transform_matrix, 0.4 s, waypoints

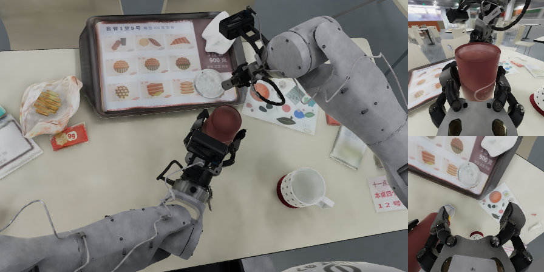R 529 -60 143, 28 14 -95, 46 -89 1, 120. L 405 13 167, 86 -50 6, -50 -87 0, 79. Camera 181 200 838, 27 -20 -94, -10 -98 18
right matrix: 0.841 0.464 0.278 0.529 0.444 -0.886 0.137 -0.060 0.310 0.008 -0.951 0.143; gripper: 0.120
left matrix: -0.053 -0.501 0.864 0.405 0.032 -0.865 -0.500 0.013 0.998 0.001 0.062 0.167; gripper: 0.079

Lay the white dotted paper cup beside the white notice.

right matrix: 0.879 0.437 0.191 0.503 0.431 -0.899 0.075 -0.097 0.204 0.016 -0.979 0.166
left matrix: -0.045 -0.498 0.866 0.405 0.029 -0.867 -0.497 0.013 0.999 0.002 0.054 0.161; gripper: 0.118
